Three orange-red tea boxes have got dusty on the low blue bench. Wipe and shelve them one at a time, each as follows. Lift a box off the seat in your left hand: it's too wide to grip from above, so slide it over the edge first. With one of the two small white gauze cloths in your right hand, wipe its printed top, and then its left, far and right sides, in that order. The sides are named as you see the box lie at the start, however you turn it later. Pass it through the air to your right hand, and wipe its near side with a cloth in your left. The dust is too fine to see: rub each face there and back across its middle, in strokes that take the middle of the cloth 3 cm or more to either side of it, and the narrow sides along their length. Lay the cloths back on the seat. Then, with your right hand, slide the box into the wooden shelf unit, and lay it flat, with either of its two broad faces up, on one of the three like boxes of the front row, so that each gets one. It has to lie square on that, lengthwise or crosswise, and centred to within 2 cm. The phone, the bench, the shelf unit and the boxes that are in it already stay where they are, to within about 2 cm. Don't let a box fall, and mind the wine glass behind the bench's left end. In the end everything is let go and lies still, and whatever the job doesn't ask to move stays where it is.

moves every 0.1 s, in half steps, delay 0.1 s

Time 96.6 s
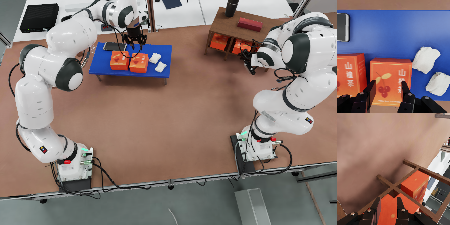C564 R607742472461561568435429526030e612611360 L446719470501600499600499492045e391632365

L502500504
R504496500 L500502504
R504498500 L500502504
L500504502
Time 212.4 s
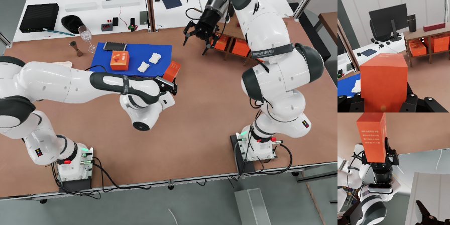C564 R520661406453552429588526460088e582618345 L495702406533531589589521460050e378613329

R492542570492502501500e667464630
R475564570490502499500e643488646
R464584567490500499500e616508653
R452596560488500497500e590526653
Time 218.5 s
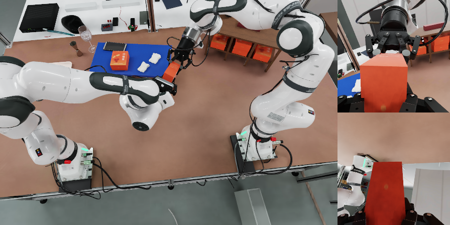C564 R497703411453544423588522459050e612623391 L494702406533531589589521460050e378612329

R496496500
R498496500
R498496500
R498496500
R498496500
R498496500
R498496498
hold
L502500500500500500527
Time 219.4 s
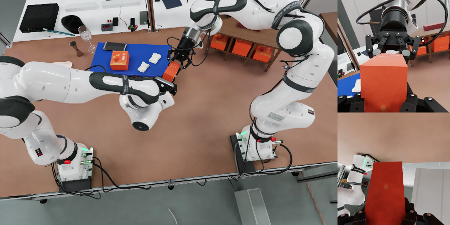C564 R497703411453543423588522459050e612623391 L494702406533531589589521460050e378612329

L502500500500500500527
L502502500500500500527
L502502500500502500522
R502504502 L500504498500502500510
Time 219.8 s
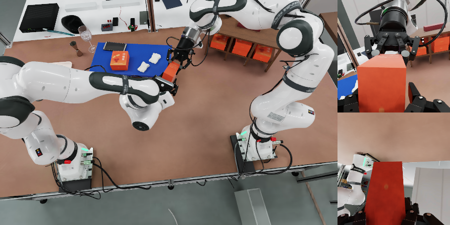C564 R496702410454543422589521459050e612623391 L495701406533531589589521460073e378612329

R505506507 L500504498
R505506507 L500504498
R505506507 L500504498
R505506507 L500504498
R505504507 L500504498
R504504504 L498504500
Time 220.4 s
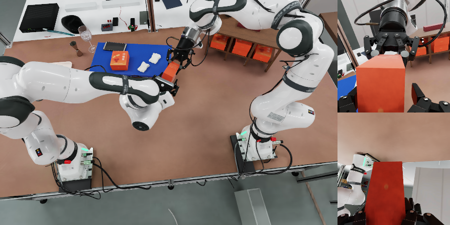C564 R496702410454543422589521459050e612623391 L495701406533531589589521460078e378612329

L498504500
L498504500
L498504502
L493498489
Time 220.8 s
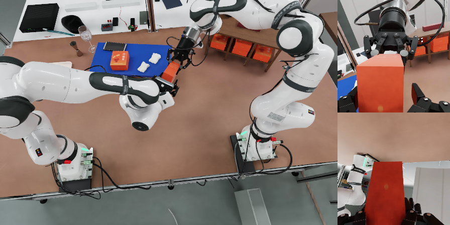C564 R497702411453543423588521458050e612623391 L495702405534531589589521459078e378612329

L490494477
L477480450500498500500
R500502500498500500490 L463468422500496502500
R508514503488504495490 L424462431493486513500
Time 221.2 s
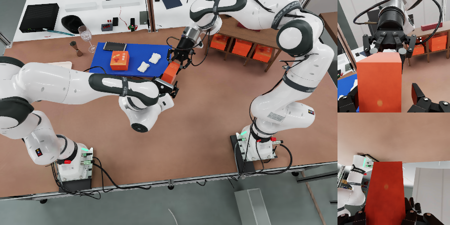C564 R497702411454543423589521459050e612623392 L495702402535531588588521458078e376612328

R514526505479508490490 L392460452490476525500
R523544508464514481490 L353464500480468542500
R530556507452518475490 L328470538469462553500
R530560505444524475490 L319486566456462558500
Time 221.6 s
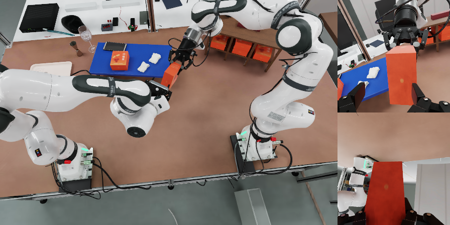C564 R499706413452539422587513453050e613625395 L481698397520541589590529466078e367610322

R526558502440526476490 L322498584446466557500
R518552502440530478490 L340522600437472550500
R512546503440534480490 L361542610432476544500
R506542505441538483490 L388558622427484533500
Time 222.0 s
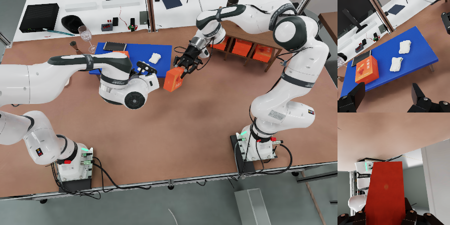C564 R505717415445524420580489442050e617632403 L454698410490565576585545473078e359609320

R503542508443540483490 L410568630423488525500
R501542508443542485490 L441584637421494511500
R499540508443544487490 L469596642420498501500
R497540508443544491490 L523608641423504487500
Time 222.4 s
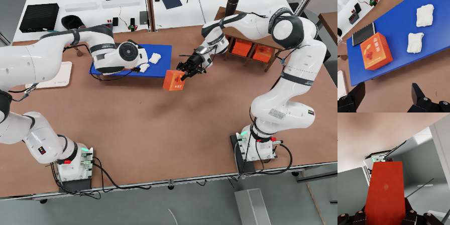C564 R506725417432508428567467433050e621638409 L435707429477586546583542463078e362610328

R495540510442544493490 L568618637428508477500
R493538509444544497490 L607622622438510470500
R491536511444544499490 L626624610449512465500
R491532509448540501490 L611614581462510472500
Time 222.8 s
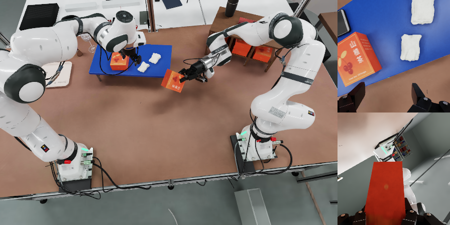C564 R505732419417493444551448432050e625644413 L438722448489598514586516451078e375616347

R491530507451538504490 L589602554474510478500
R493520505463530505490 L566586528483508484500
R496512502476522504490 L547574510489508489500
R498502500486512501490 L534562501491506491500
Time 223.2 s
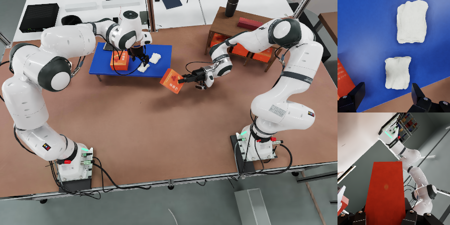C564 R504737421410481462541434437050e629652417 L447738456497600504586504449078e385626362

R500496498492508499490 L528554499491506491500
R500494496494506497490 L524540498491504491500
R500494496496504498490 L522528498493504491500
R501494494 L522518496493504493500
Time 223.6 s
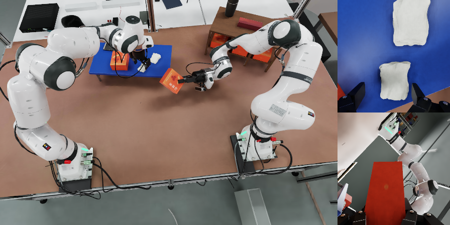C564 R503738421409478465540432438050e631654418 L449745457497600503585504448078e387629365

R501494492 L522512496493506493500
R503494492 L523512494493504493500
R503494494 L520512496493504493500
R502496496 L520512496493504493500
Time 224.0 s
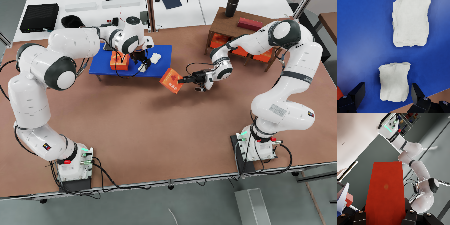C564 R503738421408478467539431439050e631654418 L449745457498600503585503448078e387629365

R502496498 L518510498493504493500
L514508501494504495500
L508504503
hold
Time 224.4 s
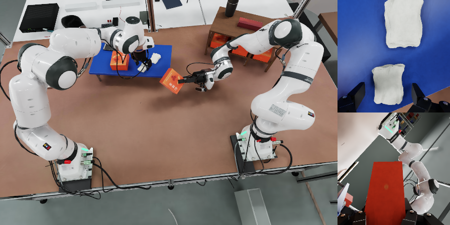C564 R504737420408479467538431439050e631652417 L451747456501600500584499446078e387630366

hold
L498496496
L496496496
L496498496
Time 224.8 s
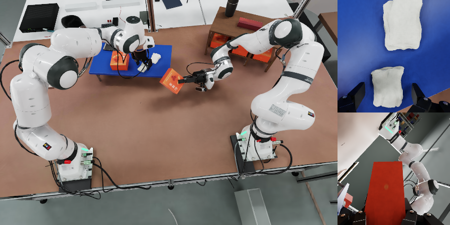C564 R504737420408479466538431438050e631652417 L452747457501600500584499446078e388631367

L496498496
L498498498
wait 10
L498498498500500500460
L498498498500500500460
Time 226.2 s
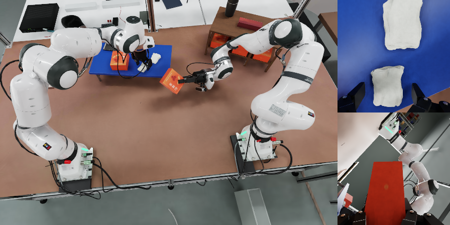C564 R504737420408479466538431439050e631652417 L452747457501600499584499446077e388631367

L498498498500500500460
L498500498500500500460
L498500498500500500460
L498502498500500500462
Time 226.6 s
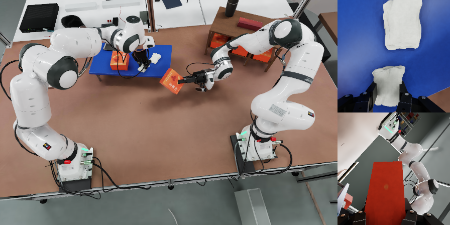C564 R504737420408479467538431439050e631652417 L452746457501600500584499446038e388631367

L498502498500500500462
L498502498500500500462
hold
hold
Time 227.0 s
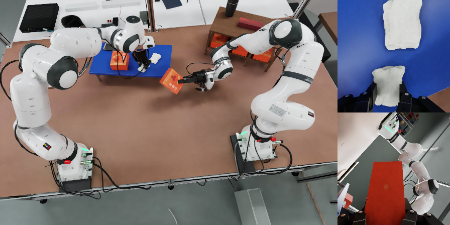C564 R503737420408479467538431439050e631652417 L452746457501600499584499446038e388631367

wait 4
L500490500
L500482500
L502450500
L502420498
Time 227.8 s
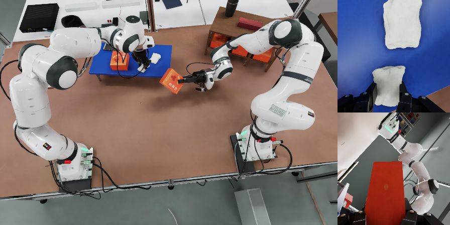C564 R503737420408479467538431439050e631653417 L451745456501600500584499446037e387630366

L526402484496504484490
L551396475493508469490
L580414459489514449490
L595434447486518436490
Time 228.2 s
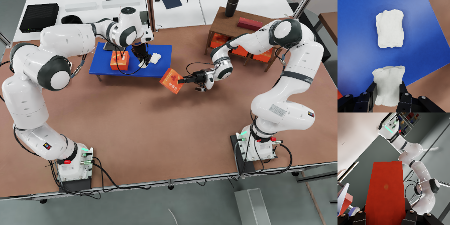C564 R503737420408479467538431439050e631653417 L457732453512599497582488444037e383626362

L604452439485520428490
R502500500 L606462440485520426490
R502500500500502500490 L606464442485520426490
L605462445485518428490
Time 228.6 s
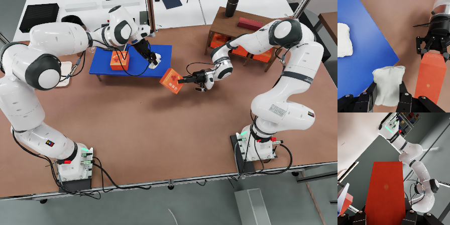C564 R503737421408479467538431439050e631653417 L474722443548586483563453439037e378623361

L586468460489514443490
L569476474492510455490
L545490490494506473490
L528500501495504486490
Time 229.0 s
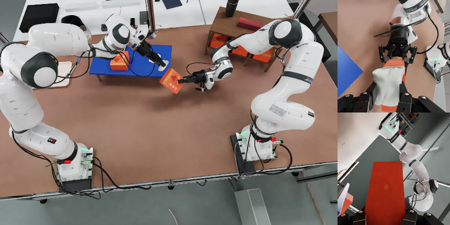C564 R503737421408479467538431439050e631653417 L486716435570567475541433438037e376623362

L520508506497502494490
L521510508
L525514508
L531518509
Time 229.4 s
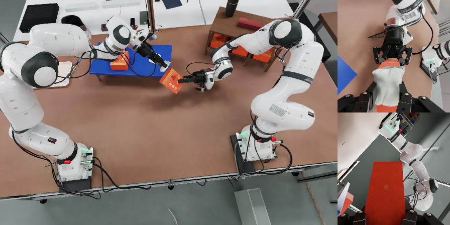C564 R503737421408479467538431438050e631653417 L488716433572565474539432438037e376623363

L537522511
L541526512
L545526514
L547524516
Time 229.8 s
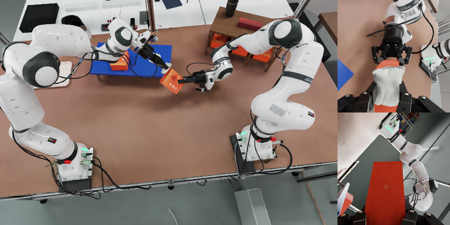C564 R503737420408479467538431438050e631653417 L490719431571564472538431438037e377624363

L542518520
L536514521
L530508523
L526506522
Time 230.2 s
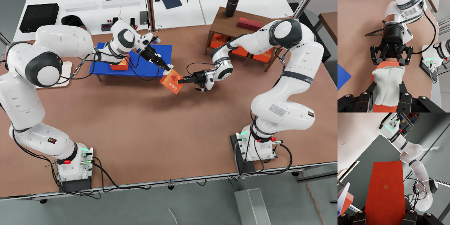C564 R504737421408479467538431438050e631653417 L492721431571564472538431438037e378625365

L526506522
L526506521
L524506518
L519506514
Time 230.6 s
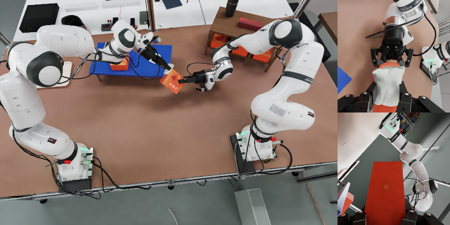C564 R504737421408479468537431438050e631653417 L494721432572564473538431438037e379626366

L513504507
R496496498 L508502503
R494494495 L506502499
R492494495 L504500496
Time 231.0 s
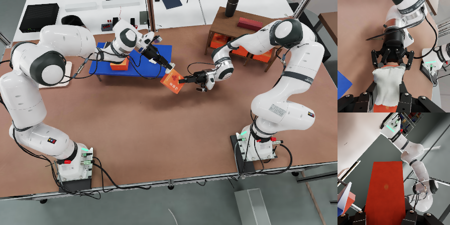C564 R505738421407479468537430438050e632653417 L495721434573563473537431438037e379628367

R492494495 L502500496
R492494495 L502500496
R492494495 L495504487
R492494495 L490508479
R492494495 L470520457
R492494495 L452530433
R492492497 L432540409
R494486503 L414546392
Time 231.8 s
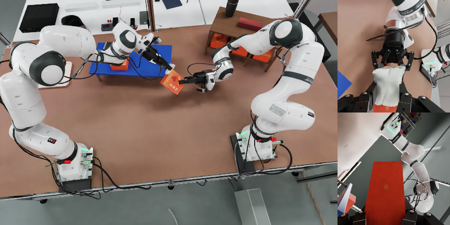C564 R504739420407481468536430439050e631653417 L495723433574562474537430439037e379627366

R497482512 L405548381499504506490
R500480520 L399550376499506508490
R504480526 L414542390497506508490
R503480528 L428530409499506508490
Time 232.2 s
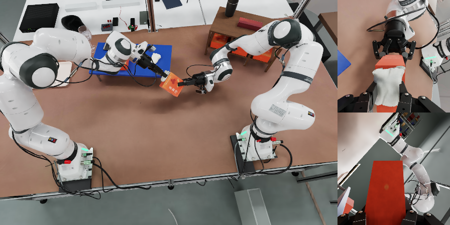C564 R503740417408481466537430439050e630653418 L487728423575561475537430439037e376622361

R504480526 L446518431499504506490
R504482520 L459510444499504506490
R504484516 L466510451500504504490
R505488513 L468510453498506504490
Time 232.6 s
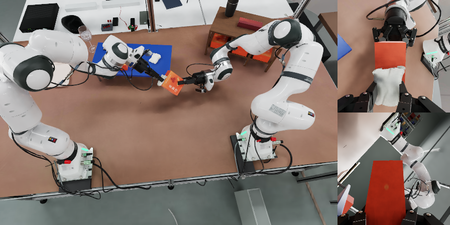C564 R503739419408480467537431438050e630653418 L483730419574562475538430439037e374620358

R503490510 L470510453498506504490
R503490506 L470510453498506504490
R502492504 L470510453498506504490
R500492504 L470510453498506504490
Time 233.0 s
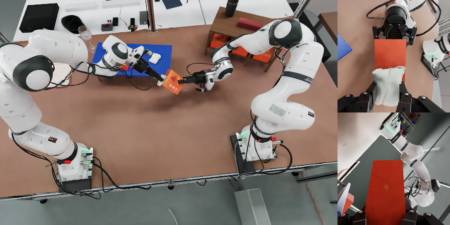C564 R504738420408480467537431438050e631653417 L483730419575562475538430439037e374620358

R500494502 L470510453498506504490
R500494502 L470510453498506504490
R500494502 L470512451498506504490
R500496500 L470512451497506506490
L470512451497506506490
L470512451497506506490
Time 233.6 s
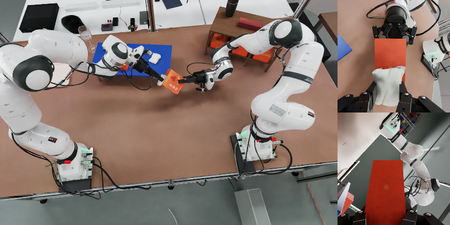C564 R504737421408479468537431438050e631652417 L483729419575562475538430439037e374620358

L470514451497506506490
L467518447498506504490
L465522443498504500490
L464526438
L462528434498502498490
L464526436
L465522441
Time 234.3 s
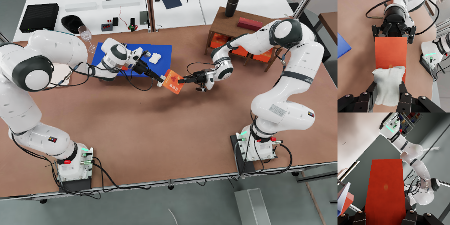C564 R504737421408479468537431438050e631652417 L482731418577559476536429439037e374620357

L467516447500504504490
L468510455500504504490
R498500496 L470508457500504504490
R498502496 L470508459500504504490
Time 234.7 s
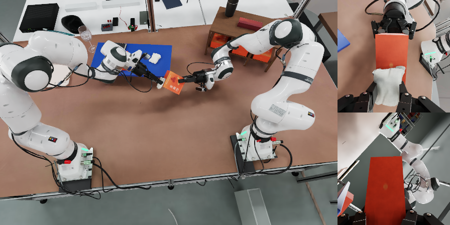C564 R504737421408479468538431438050e631652417 L482732416577559476536429440037e374620357

R498502496 L470508459500504504490
R498502496 L470508459500504504490
R498502496 L479506468502502502490
R498502496 L488502477504498498490
R498502496 L508494497509492493490
R499502494 L529484517513486487490
R495504489 L541470538511488489490
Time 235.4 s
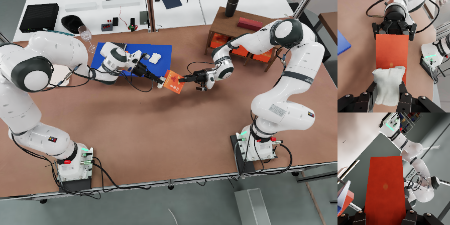C564 R505736423408478469537431438050e632652417 L483732417579558481536429439037e374620357

R490506481 L549458553509492491490
R484508472500494498490 L558446568505498492490
R483512470500494496490 L565440580503498494490
R483514468500494496490 L559452574
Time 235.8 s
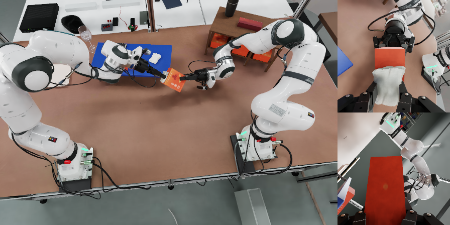C564 R506735425407477470537431438050e633652417 L488726425583555488536431437037e375620358

R483516470500494496490 L550466563
R485518470501494494490 L535482539
R485518470501494494490 L524494520
R483518470503494494490 L516500503496504504490
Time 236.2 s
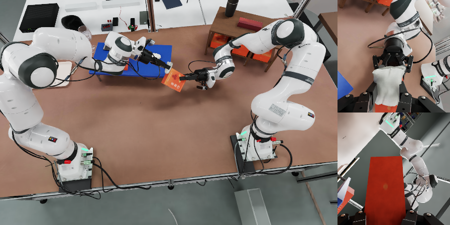C564 R506735424407477470537431438050e633652417 L493720435584554489536431437037e376623362

R483518470503494494490 L512502497498504504490
R483518468503494494490 L511502493498504504490
R481518468503494494490 L511502493498504504490
R481518468503494494490 L511502493498504504490
R481518468503494494490 L511502493498504504490
R481518468503494494490 L509502493498504504490
R483518468503494494490 L509504493498504504490
R481518468503494494490 L501496494498504504490
R481518468503494494490 L490490495498504504490
R483518468503494494490 L463480505497502512490
R483518468503494494490 L434470514498502520490
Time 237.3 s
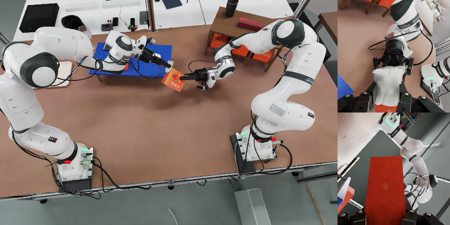C564 R506735425407477470537431438050e633652417 L494720436584554489536431437037e376623363

R489520471503496494490 L403472529498496542490
R502524482501498492490 L378472541498492562490
R547526510499510490490 L365474546501486576490
R589524536495522486490 L361474547500482582490
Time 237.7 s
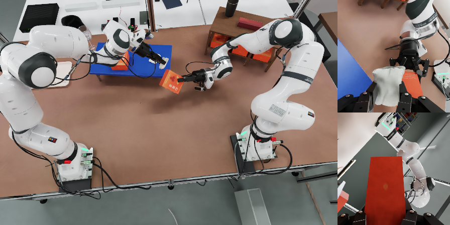C564 R503734420409476466540431439050e632652417 L484719443571570491551440438037e375622361

R643522557492536483490 L363500548502482583490
R683518565488546483490 L363526550500480582490
R707514563485552485490 L367574552501480580490
R714508556483554488490 L374612557501480578490
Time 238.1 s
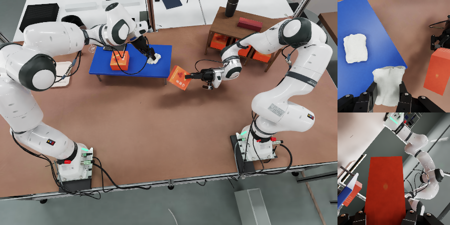C564 R518735429404479481528427438050e640647411 L467719451538593498575468442037e377622359

R711506548481558492490 L395624553500484564490
R705506543480558496490 L413620548499486552490
R699506537478560500490 L432588536499490536490
R698504534478562502490 L445556525500492526490
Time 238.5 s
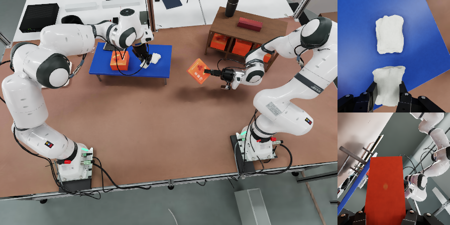C564 R548735439402481510510420440050e652638398 L456738457511599499584491447037e383628366

R698502532473566508490 L452530516500494518490
R700502529471568509490 L453516512503494514490
R701502525467570513490 L455506510503494512490
R701502521464570517490 L455502510503494512490
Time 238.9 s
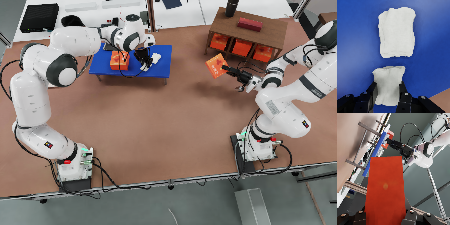C564 R577735446412480543496414450050e660634387 L455746458506600498585493447037e386632370

R702500515462572521490 L455500510503494512539
R700500508460572522490 L455498510505494513539
R699502502458572522490 L457490510505494513539
R695500496456572524490 L457486510503494512532
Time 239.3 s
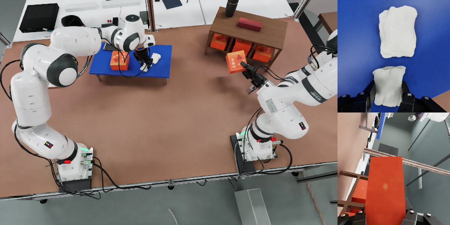C564 R606736452436482574492405470050e664630376 L455747458506600498585494447050e386633370

R682502491458566522490 L457456508503494512520
R670502486460562522490 L455428508503494512507
R628508480468544515490 L445396505503494512500
R595516477475530508490 L434372498503496512500
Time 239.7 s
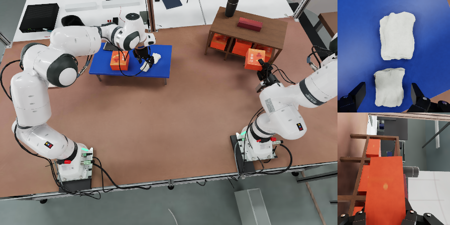C564 R633736455466491594499400490050e658623368 L456743460506600499585494448076e386632369

R557518475482516502490 L396368490501494512500
R536520477488510501490 L363374483501494512500
R524520478490508501490 L353404480501496512500
R520518480492508501490 L358434477499498512500
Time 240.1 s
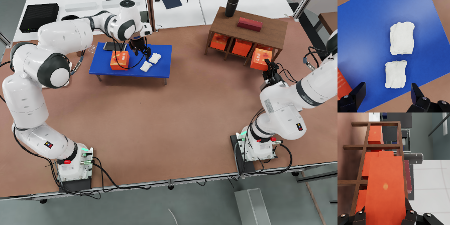C564 R640735454473496596501400496050e653620365 L451726461506600500586495449075e382627365

R518518480492508501490 L386464471497500512500
R518518480492506501490 L414484472497500510500
R516514481494506499490 L434492474497500510500
R511506487 L442494477497500510500
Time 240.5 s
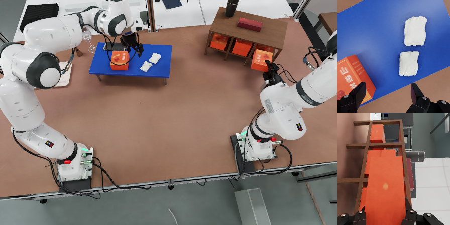C564 R642737453475498597501400498050e653620365 L442721460505600501586496449075e377623361

R505502494 L444492479499500510500
L444490481499500508500
R496498500 L447488483499500508500
R496498502 L457488486499500506500
